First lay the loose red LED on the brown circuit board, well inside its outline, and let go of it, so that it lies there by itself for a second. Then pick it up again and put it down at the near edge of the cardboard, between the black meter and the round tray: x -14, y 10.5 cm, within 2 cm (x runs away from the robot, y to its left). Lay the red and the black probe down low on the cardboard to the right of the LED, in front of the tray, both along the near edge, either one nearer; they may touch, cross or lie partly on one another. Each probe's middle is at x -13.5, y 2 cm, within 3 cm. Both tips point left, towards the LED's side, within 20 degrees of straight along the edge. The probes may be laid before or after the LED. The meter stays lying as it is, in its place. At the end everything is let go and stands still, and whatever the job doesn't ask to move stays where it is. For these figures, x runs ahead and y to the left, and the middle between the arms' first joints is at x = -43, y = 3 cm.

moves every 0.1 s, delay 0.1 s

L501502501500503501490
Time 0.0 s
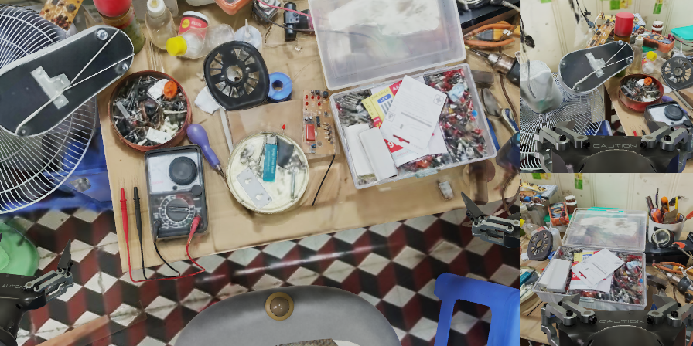C579 R584739295469560573593501538102e587703153 L417739272506560580600502491101e418664128

L502504501500507503490
L502507501500512505483
L503510502500516506488
L502512502500517507482
L502512502500517508487
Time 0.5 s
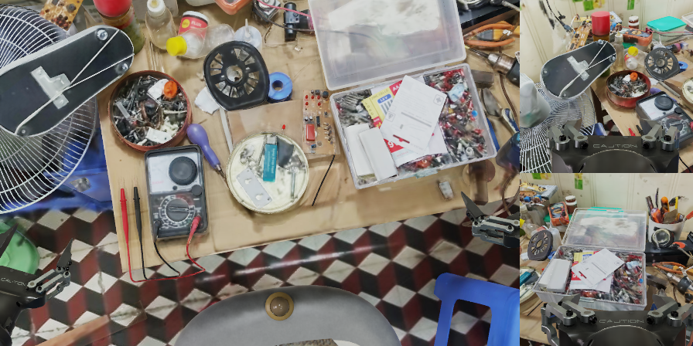C579 R584739295469560573593501538102e587703153 L420742273519560577594511468079e411661132

L502512502500517507482
L502512502501517507488
L501512502501517508483
L503512502500517507488
L503511503500517507483
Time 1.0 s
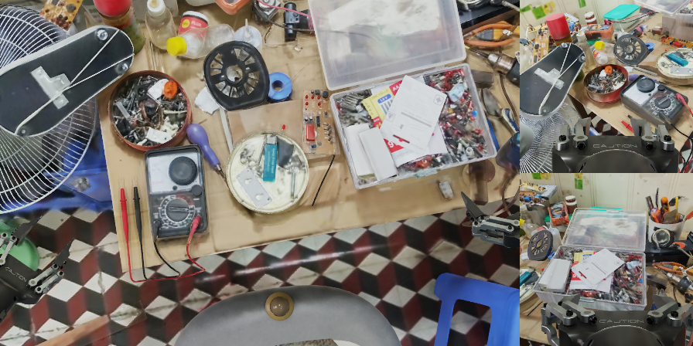C579 R584739295469560573593501538102e587703153 L423748274535563570576524440053e399659142

L502511503500517507488
L503511503500517507482
L503512503500518508488
L503512502500518507483
L502511503501517507488
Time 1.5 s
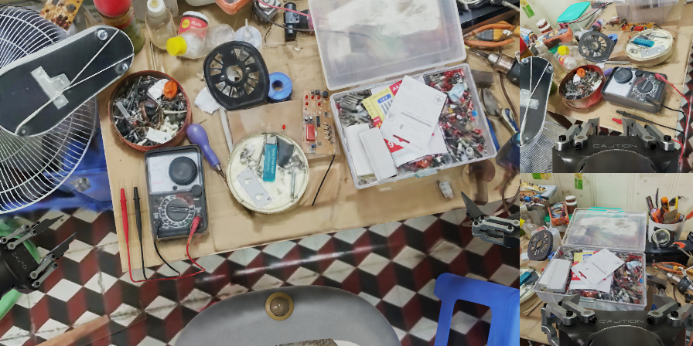C579 R584739295469560573593501538102e587703153 L425753276548567556549533419029e388656156

L502511502501517507491
L503511502500517507500
L502511503500517508500
L503511503500518508500
L503511502500518507500
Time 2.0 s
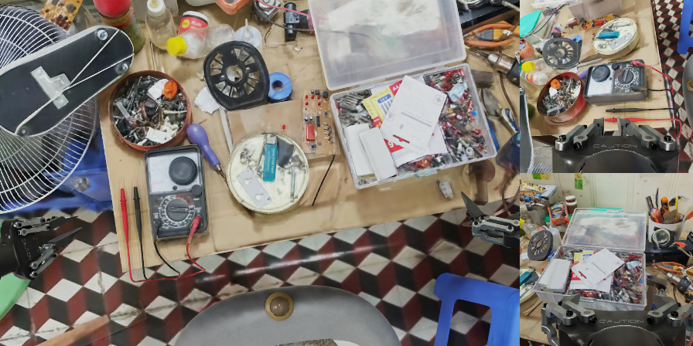C579 R584739295469560573593501538102e587703153 L427758277554574541515539409020e380653172

L503511503501517507500
L502512503501517507500
L503511503500518507500
L502511503500517508500
L503511502500517508500
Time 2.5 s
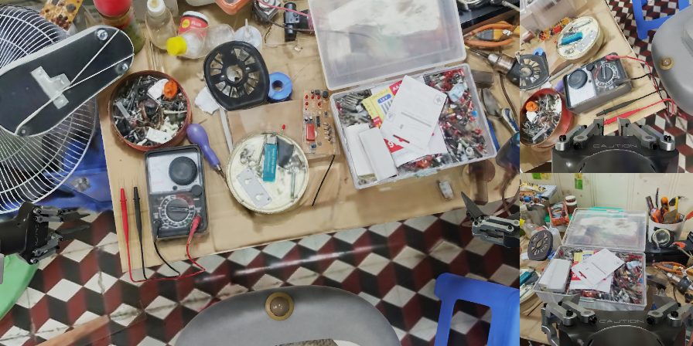C579 R584739295469560573593501538102e587703153 L429763279554581524480540410020e376648191

L504511501500518507500
L503511503501518507500
L503511503501517507500
L503511502500517507500
L503510502500518507500
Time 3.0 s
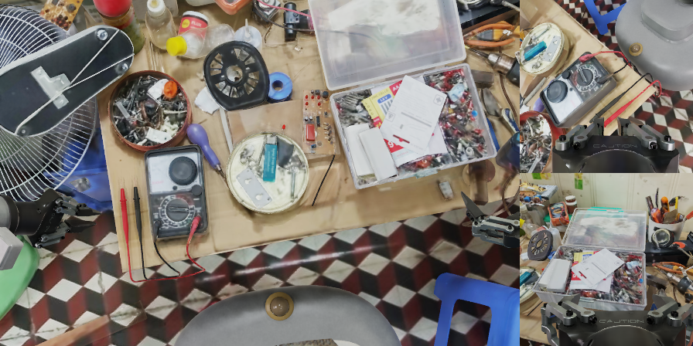C579 R584739295469560573593501538102e587703153 L431769280548587508447536423020e375644210

L503510503501518507500
L504510504501517508500
L504510503500517508500
L504510504500518507500
L503510503501518507500
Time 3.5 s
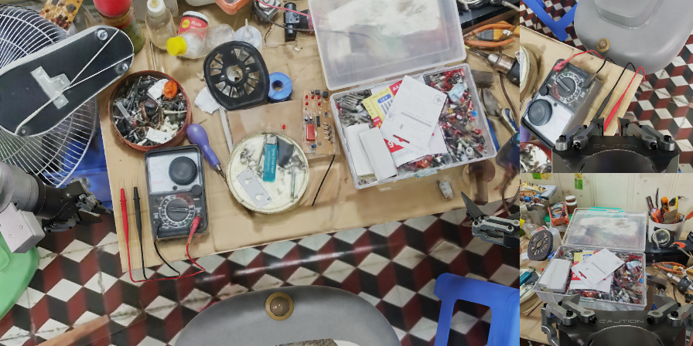C579 R584739295469560573593501538102e587703153 L433774281538593496423529443020e378641225

L504510504501517507500
L505509503500516506500e513495531
L503506502500511504500e511494523
L500505501500508504500
L500506501500509504500
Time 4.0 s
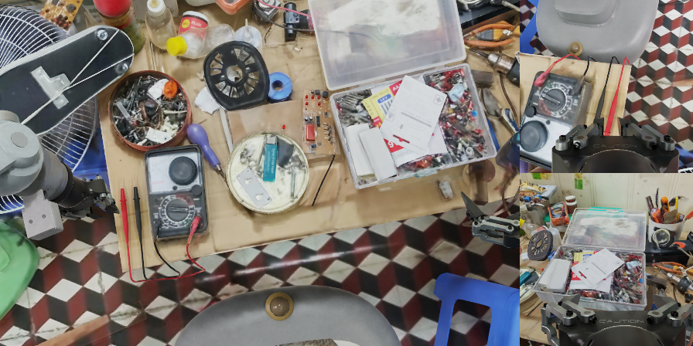C579 R584739295469560573593501538102e587703153 L434778283525596488408520467020e384640240

L502506502501510504500
L501504502501507503500
L502504501500506502500e511493517
L502504501500508503500e514491521
L499503501500505503500
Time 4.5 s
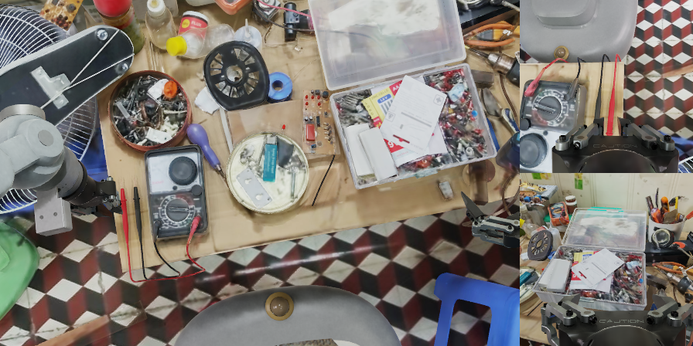C579 R584739295469560573593501538102e587703153 L435780284517597485403514482020e388638247

hold
hold
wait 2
L500503500
L501505499500501500500
L501506499
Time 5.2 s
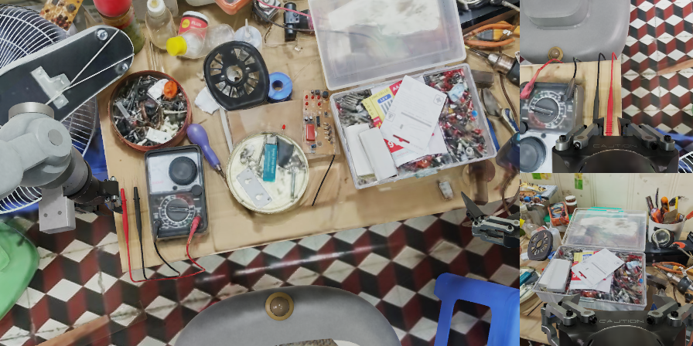C579 R584739295469560573593501538102e587703153 L435782283516598485402513483020e390638250

L501506500500502500500e507497509
L501506500e508496511
L500505500
L499506499
L501506499
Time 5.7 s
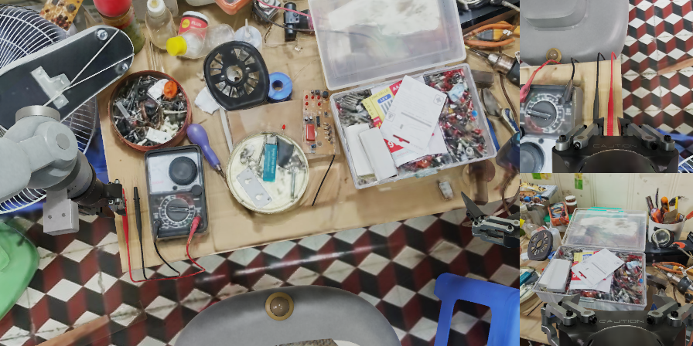C579 R584739295469560573593501538102e587703153 L436784283516598485402514485020e392638253

L501506499e506498508
L501505500e508497509
L499505500
L500505500
L501506499
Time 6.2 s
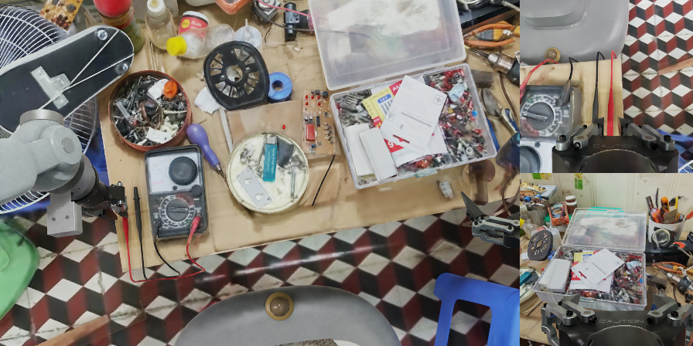C579 R584739295469560573593501538102e587703153 L436787282516598485402513485020e394638256

L501506499
L501505500e507499508
L501505501e508498509
L500505500
L500505500
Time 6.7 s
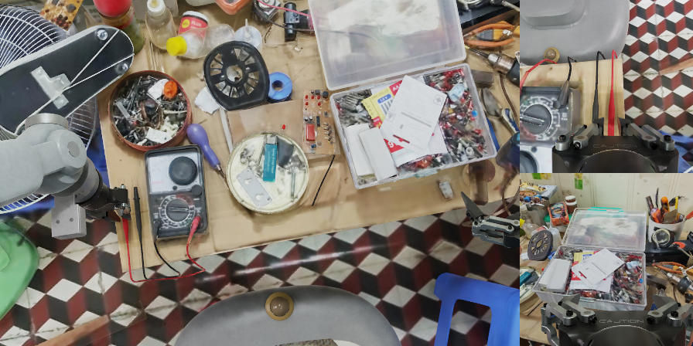C579 R584739295469560573593501538102e587703153 L437790282516598485402514485020e396639259

L501506498
L501506500
L500500500
hold
hold
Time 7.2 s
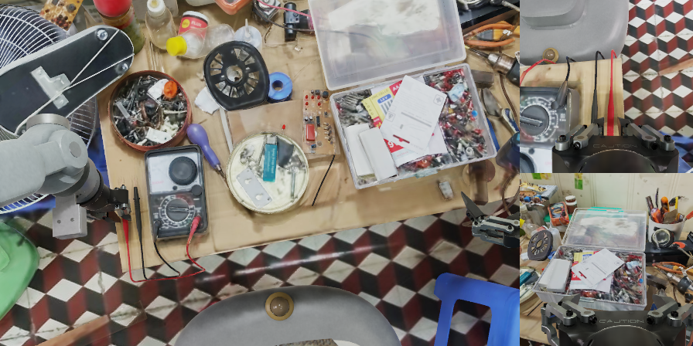C579 R584739295469560573593501538102e587703153 L437791282516598484402513485020e397639259

L500499500
L500498500
L500498499
L500499499500500500480
L500499499499500500480
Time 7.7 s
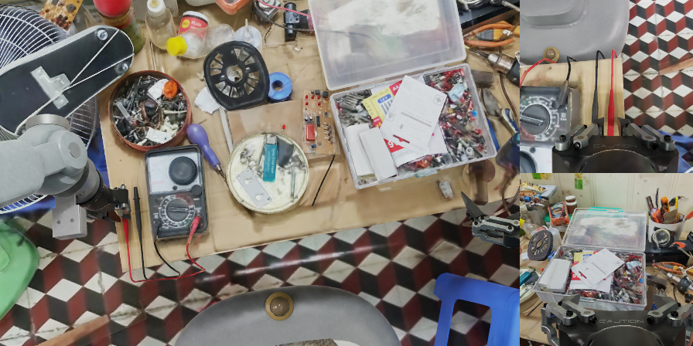C579 R584739295469560573593501538102e587703153 L437790282516598485402513485011e396639259

L500499499500500500490
L499500500500500500492
L500500500500500500492
L500500500500500500492
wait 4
L499487499499497500492
L498474498499494501492
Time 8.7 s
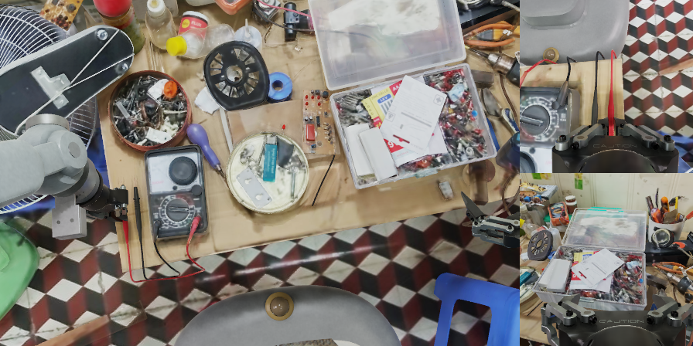C579 R584739295469560573593501538102e587703153 L437789281516597484402513483009e396637257

L504461497499490502492
L512457492498487501492
L519469492499485500492
L522484492500483500492
L528492490500483500492
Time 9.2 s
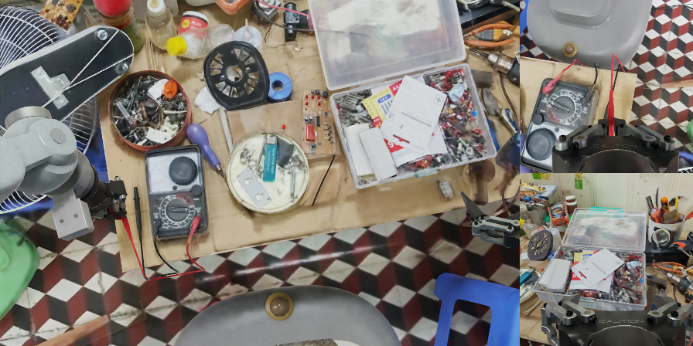C579 R584739295469560573593501538102e587703153 L442773280517598487410510458009e393627251

L532495492500483499492
L535496491500483499492
L535498490500483500492
L536497490500484499492
L536497491500484499492
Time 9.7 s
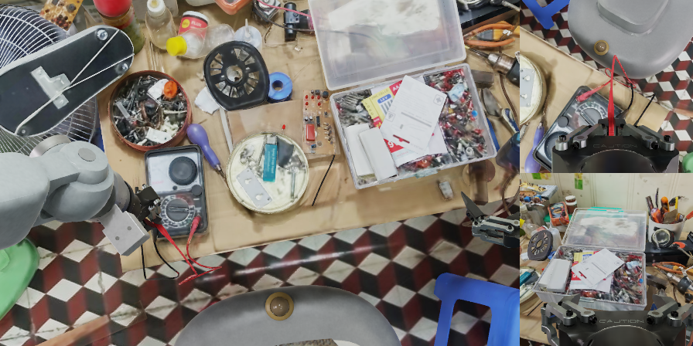C579 R584739295469560573593501538102e587703153 L459771276520598495429511430009e393630252

L535498492501483499492
L536499492501483499492
L536501492500483499492
L536501495500484499492
L535503496500484500492
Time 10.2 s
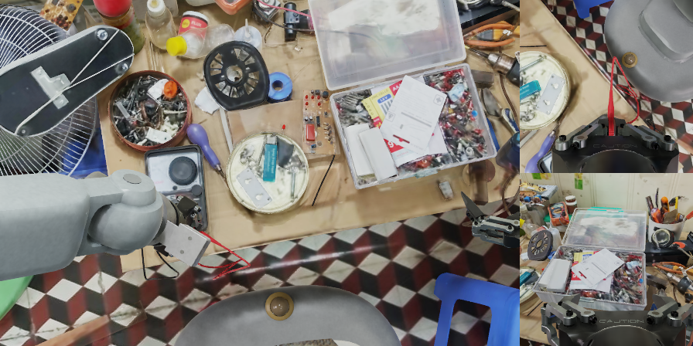C579 R584739295469560573593501538102e587703153 L476772274521598503457512410009e396637258

L535504498500483500492
L536506498501483499492
L535507500501483499492e539499538
L534507499500484500492
L530508503501484501492
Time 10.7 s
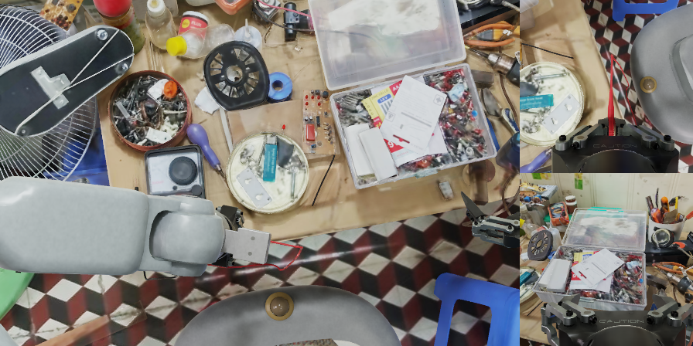C579 R584739295469560573593501538102e587703153 L493775273519598510487512402009e406646269

L529512503501483500492
L528513503501484500492e532521519
L516507503501491500492e525506514
L512509504501496500492
L509514505501496501492
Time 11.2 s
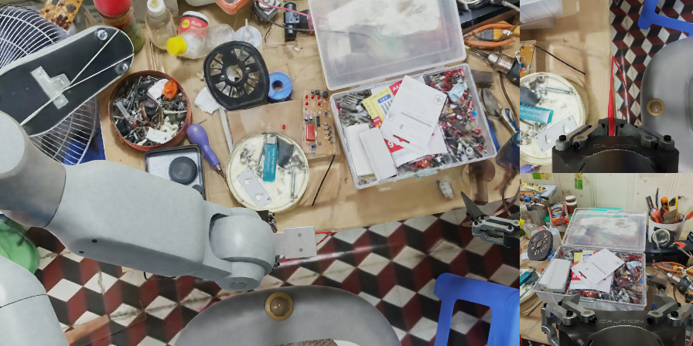C579 R584739295469560573593501538102e587703153 L505780275515598515512514402009e424651280

L511515503500496500492e526502511
L507508504e526488512
L502507506
L500509503
L501509502e515496505
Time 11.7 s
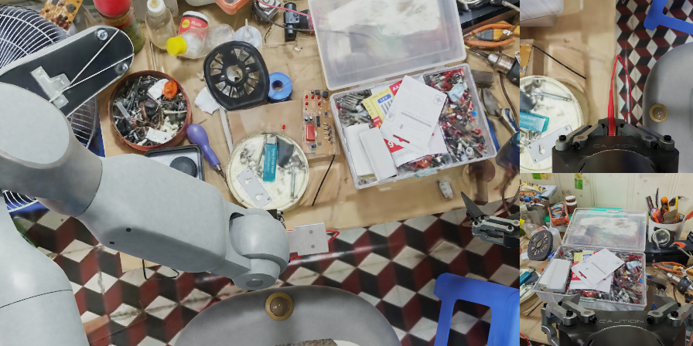C579 R584739295469560573593501538102e587703153 L508786275515598516515514402009e432652284

L502507502e516493506
L501506504
L500506503
L501507502
L502506501
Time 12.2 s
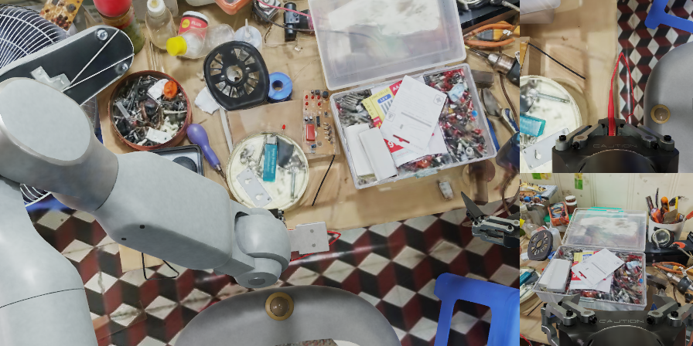C579 R584739295469560573593501538102e587703153 L509789276515598516515514402009e436652285

L501503501500500500514
L501500501500500500511
L501500501500500500508
hold
hold
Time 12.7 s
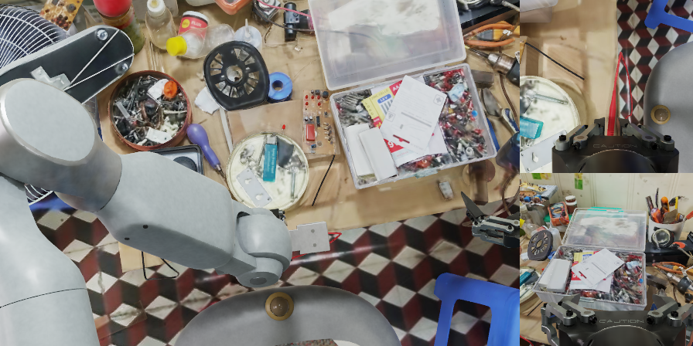C579 R584739295469560573593501538102e587703153 L509790276515598516515513402018e436651285

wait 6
L498486498
L495472496
L488466495500504499500
L482468493500508499500
L475478495500513500500e493456493
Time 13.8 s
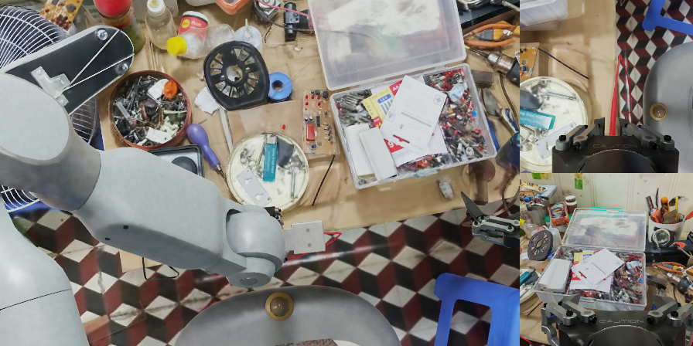C579 R584739295469560573593501538102e587703153 L505778276516597516510514402018e432641283

L474488495500518501500e499459493
L470493499500519501500
L471494498499518500500
L468494501500518501500
L469495500500518501500
